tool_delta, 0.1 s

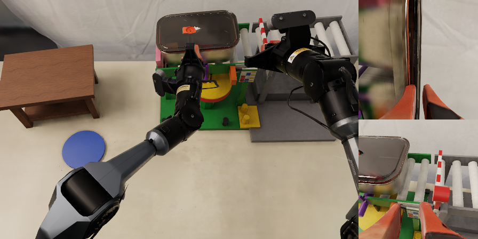R 206 501 483, -15 55 82, 98 0 18, 21. L 37 580 548, 11 6 99, -9 -99 7, 8. Camera 849, 0 86 51, 100 0 0

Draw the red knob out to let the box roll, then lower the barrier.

R500500500500500500499 L499502500500500501513
